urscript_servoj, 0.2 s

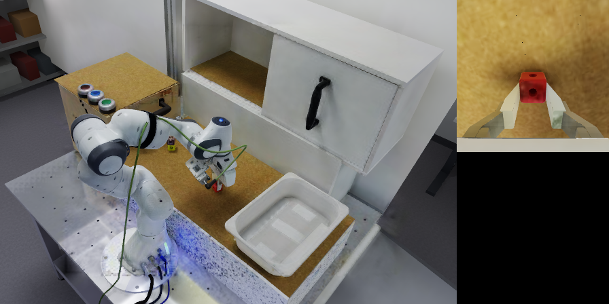R joints -11 -40 -3 -166 -3 126 51, 294 -71 23, 0 0 -100, -28 -96 0, 33. Camera -550 -820 1177, 58 49 -65, 68 -73 6
servoj([-0.1935, -0.6989, -0.0496, -2.9046, -0.0570, 2.1968, 0.8908])
rq_move(148)

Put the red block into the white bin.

servoj([-0.1939, -0.7212, -0.0496, -2.8795, -0.0564, 2.1497, 0.8910])
rq_move(255)
